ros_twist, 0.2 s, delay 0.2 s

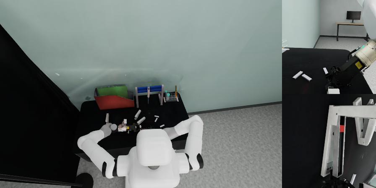R 390 -68 20, 71 19 -68, 66 16 73, 0. L 378 50 89, 7 -98 -18, -100 -7 0, 20. Camera -119 52 1247, 62 -3 -79, -7 -100 -2

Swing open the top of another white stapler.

right_twist: {linear: {x: -0.002, y: -0.039, z: 0.059}, angular: {x: -0.19, y: 0.25, z: 0.24}}
right_gripper: {position: 0.022}
left_twist: {linear: {x: -0.003, y: -0.003, z: -0.001}, angular: {x: -0.01, y: 0.00, z: -0.02}}
left_gripper: {position: 0.032}
